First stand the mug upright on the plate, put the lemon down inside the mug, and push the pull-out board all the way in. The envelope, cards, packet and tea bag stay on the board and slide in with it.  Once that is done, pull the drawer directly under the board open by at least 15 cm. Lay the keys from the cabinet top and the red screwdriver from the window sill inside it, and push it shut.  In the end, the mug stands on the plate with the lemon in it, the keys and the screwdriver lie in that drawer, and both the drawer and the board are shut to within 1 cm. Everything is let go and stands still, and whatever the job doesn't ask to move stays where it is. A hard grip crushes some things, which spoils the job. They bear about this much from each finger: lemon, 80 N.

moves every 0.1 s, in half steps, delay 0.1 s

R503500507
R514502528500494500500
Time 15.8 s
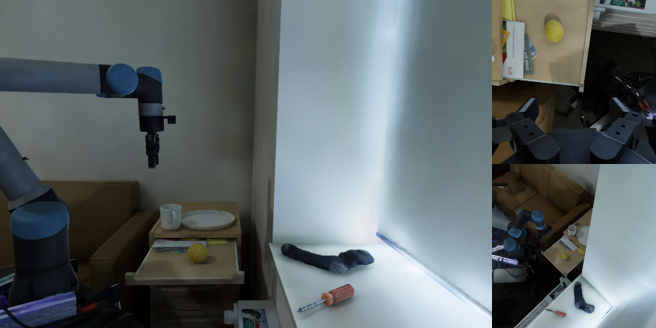C507 R426537505503600500517499402085

R527508563498488500500
R537518601498482502500
R538532635496478501500
R533548667496474501500
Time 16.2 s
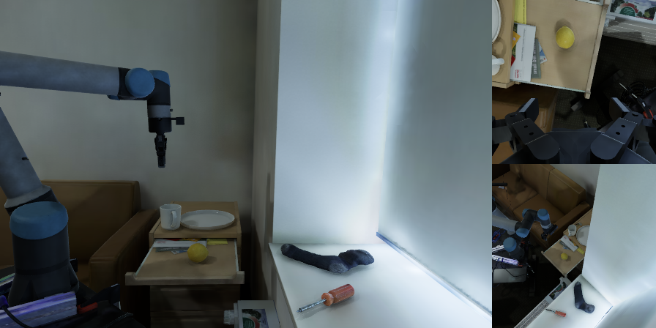C507 R432539521502600499527498404085

R519570695496470501500
R498592712496470501500
R471614718496470501500
R445628714494470499500
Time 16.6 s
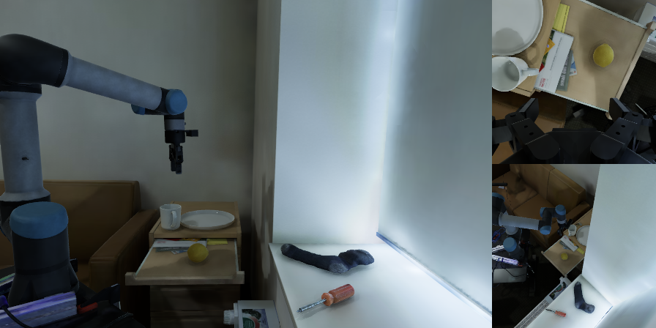C507 R433554558503600497544496410085

R425638699494472499500
R413636673496474499500
R412626638496478499500
R424602602498484500500
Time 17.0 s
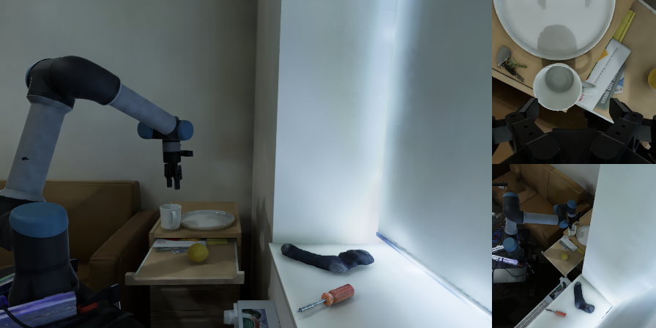C507 R419578591504600495558494419085

R448568561498490500500
R476532525
R491512505
R498504500
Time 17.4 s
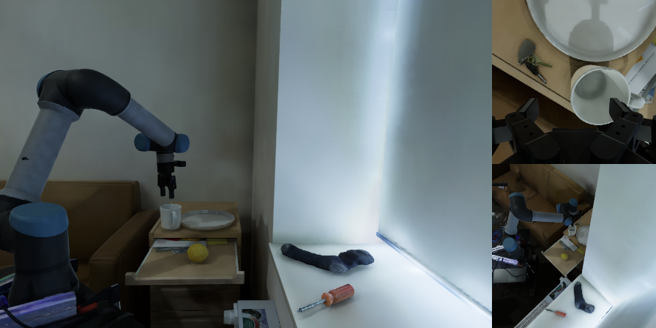C507 R413586599504600495562493422085

R498504500
R498504498
R498506498
R498504498
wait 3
R498514498500500500481
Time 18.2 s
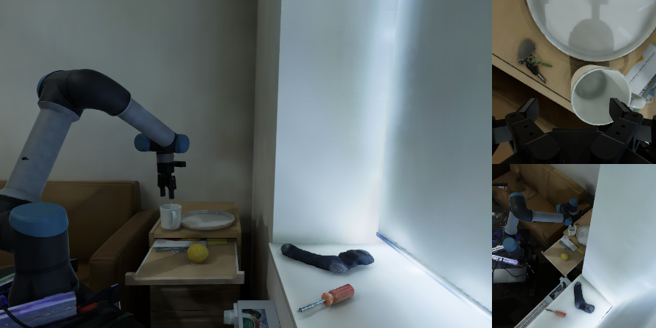C507 R412586599504600495562493422085

R497524495500500500481
R497534493500500500482
R497526495
R498526498498500500481
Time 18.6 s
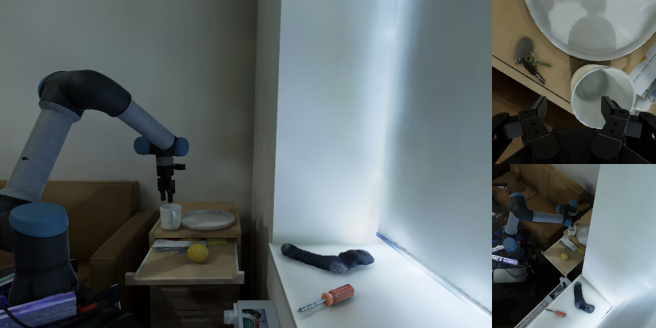C507 R412590598504600495562493422066

R498528498498500500481
R498534498500500500483
R498524498
R500524500500500500483
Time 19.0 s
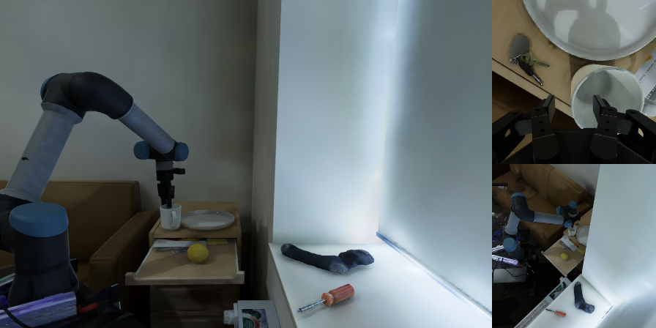C507 R412595598504600495562493422048

R500526498500500500482
R500534498500500500483
R500524498
R500512500498500500470
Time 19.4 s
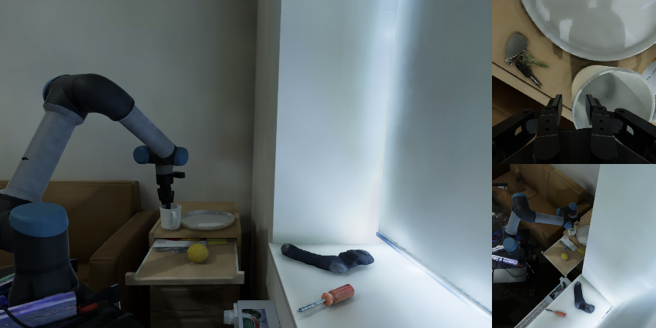C507 R412600598504600495562493422030

R500502500498500500470
R502500500500502500472
R502500500500502500487
R502500500500500500494
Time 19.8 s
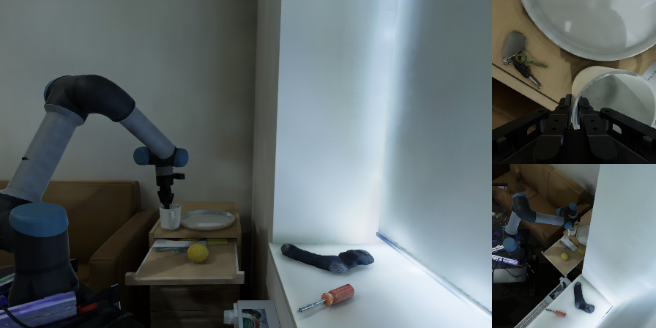C507 R412600598504600494562493422007

R502500498500500500494
R502500500500500500494
hold
hold
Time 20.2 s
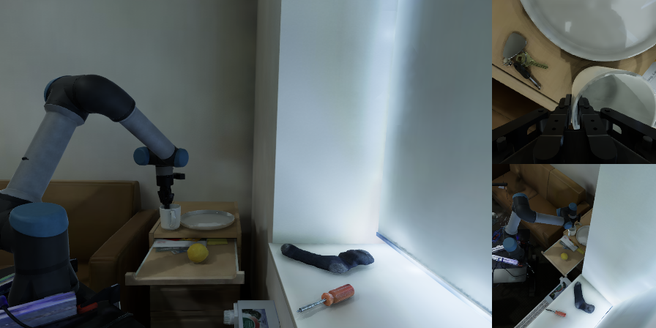C507 R412600598504600494562493422006

hold
hold
R500478498
R500456498
R502436500
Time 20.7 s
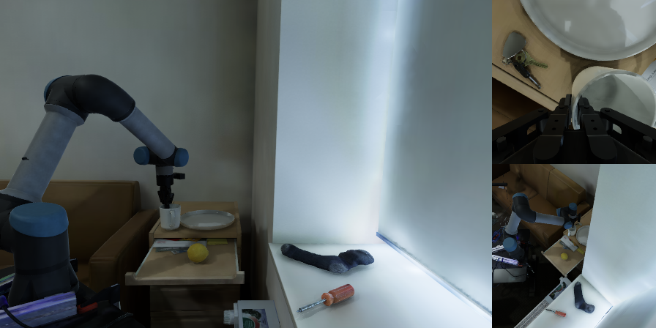C507 R411597597504600494562492422006

R502432502
R503452505
R503474505
R503490505
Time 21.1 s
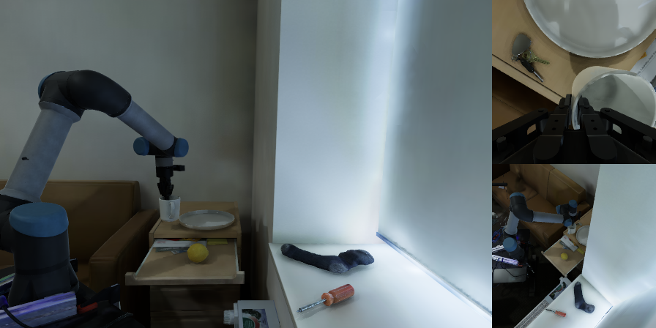C507 R411590597504600493562492422006

R502490502
R502492502
R502494502
R502496502
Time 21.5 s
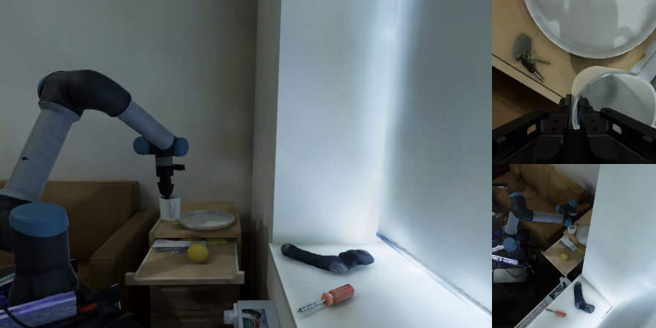C507 R412589597504600494562492422006

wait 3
R511498510
R537500534
R573506564
R606516585
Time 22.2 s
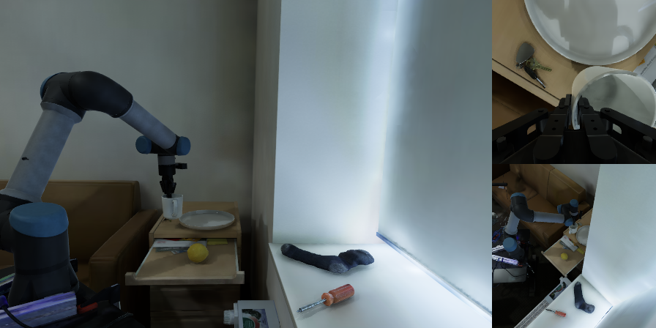C507 R418588603505600495562493422006

R627524594
R634530589
R626534576
R603534554
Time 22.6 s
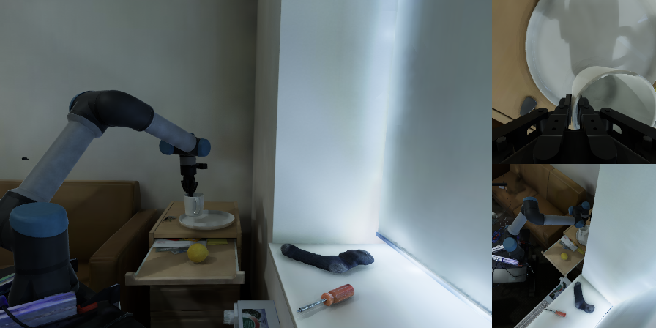C507 R441592619505600495562493422006

R566528532
R528518512
R506512503
R500510500
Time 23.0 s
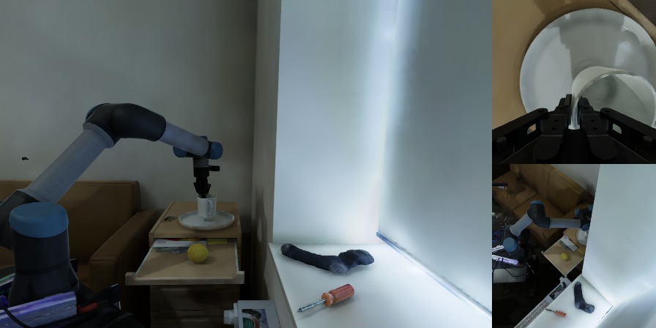C507 R449594624505600495562493422006

R500510500
R500510498
R498510498
R498508498
R498506498
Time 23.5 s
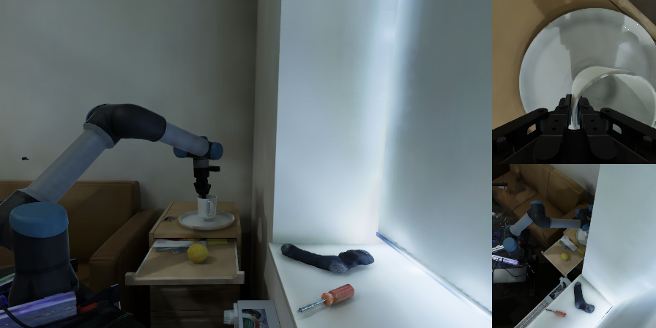C507 R449595624505600494562493422006

R498504500
hold
hold
hold
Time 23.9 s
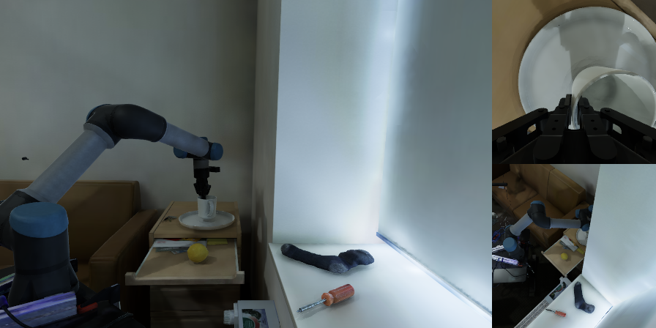C507 R449595623504600494562493422007

R500502500
R500504500
R500506500
R500506500
R500506500
R500506500
R498506500
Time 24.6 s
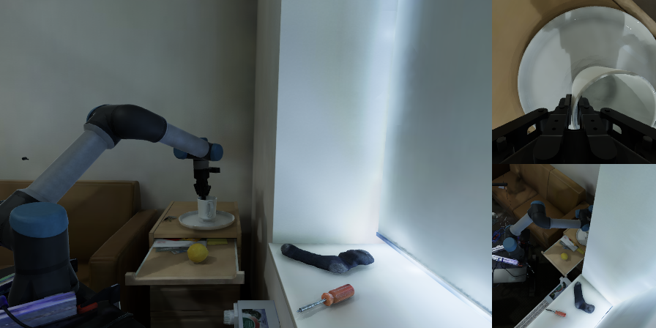C507 R449596624505600494562493422007

R498506500
R500508498
R500506500
R500506500
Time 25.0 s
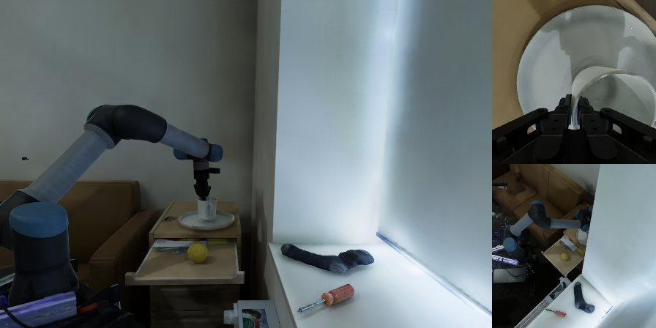C507 R449597623504600494562493422007

R500506500
R500506500
R500506500
R500506500
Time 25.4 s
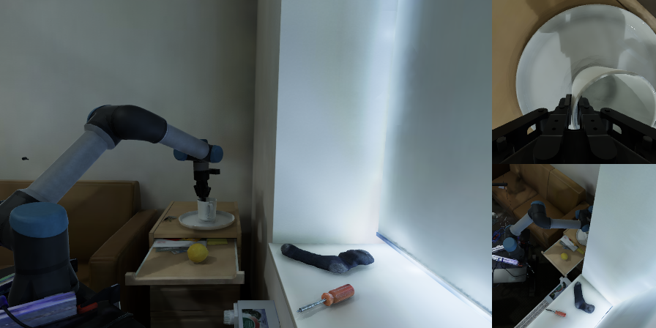C507 R449598623504600494562493422007

R500506500
R498506500
R498508500
R500500500
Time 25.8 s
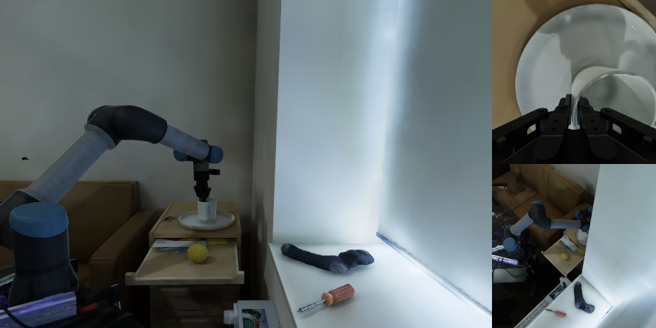C507 R449599624505600494562493422007

hold
hold
hold
R500502500500500500518
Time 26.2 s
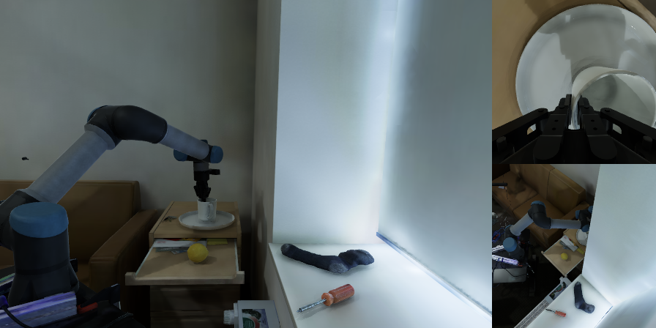C507 R449598624505600494562493422007

R500502500500500500518
R500500500500500500518
R500500500500500500508
hold
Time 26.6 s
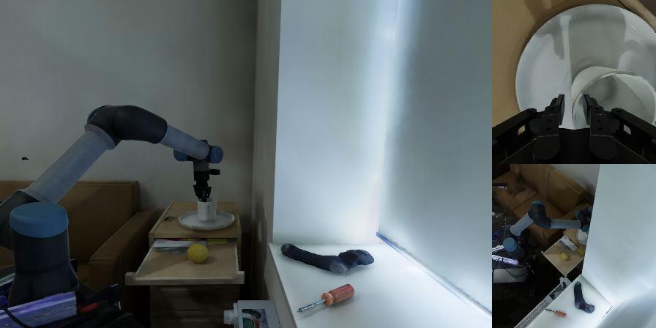C507 R449599624505600494562493422024

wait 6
R500482500500500500508
R500462500500500500508
R501434496500502500528
R501418492502504500521
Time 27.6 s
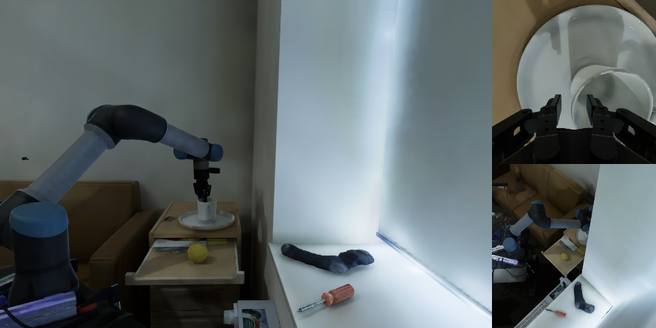C507 R449594623504600493562492422033

R503422482504510501540
R506434477504514499540
R505460483502510498532
R503476492502504500524
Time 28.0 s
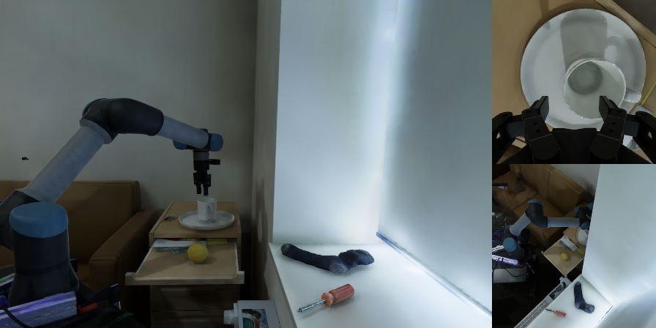C507 R450584620504600494556493418074

R500490500502500500511
R502490500
R500492500
R500490500
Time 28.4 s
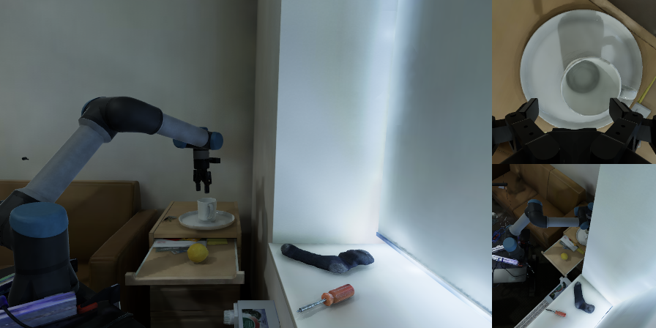C507 R450583620504600495556494418085

R500492500
R500496500
hold
hold
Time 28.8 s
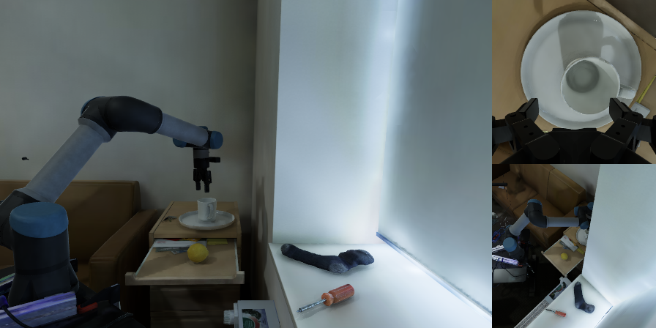C507 R450582619504600495556494418085

hold
R505500493
R518502472500504500500
R538506439500508502500
R553512405502514502500
R562516374502516502500
R561520349502520500500
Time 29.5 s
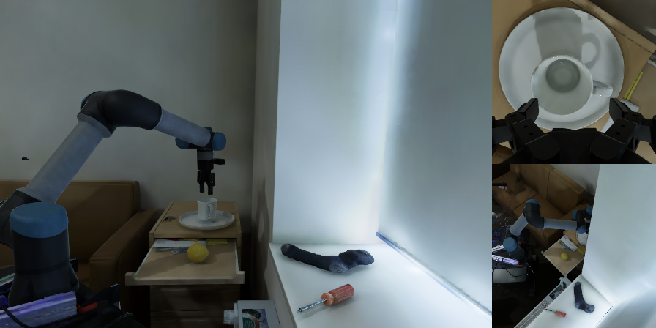C507 R458584605503600496550495414085

R554524328502520502500
R542528314504522503500
R525532306504522503500
R507536307504524501500
